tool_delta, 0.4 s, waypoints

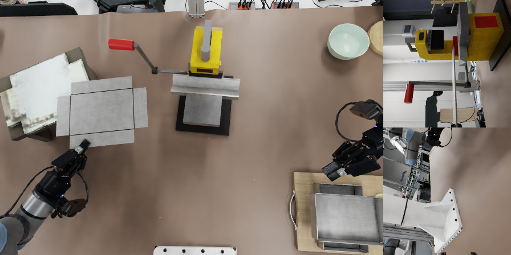R 319 631 29, -75 39 -54, 13 88 45, 32. L -337 656 111, 57 -4 82, 1 100 4, 3. Camera 833, -5 97 23, 100 5 0

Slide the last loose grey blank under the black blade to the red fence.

R634542565531572543501 L645504581500514499497
